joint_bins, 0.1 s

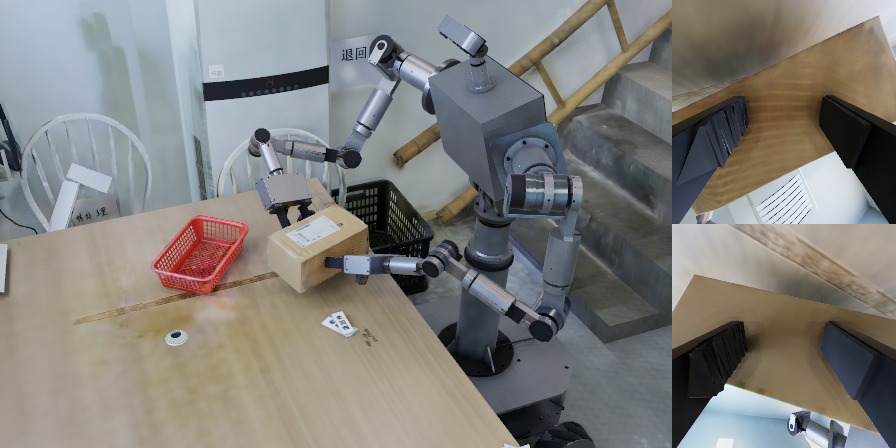R joints 154 -96 -46 -71 31 116 70, 417 -102 117, -12 78 -61, -90 -34 -26, 67. L joints 68 94 -61 -110 -10 40 -148, 360 58 107, 49 -78 -38, 85 33 42, 66. Camera 883 1474 1259, -28 -78 -56, -94 34 0

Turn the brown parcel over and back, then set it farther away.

126 123 136 122 135 127 133 239 115 102 131 133 85 111 140 232
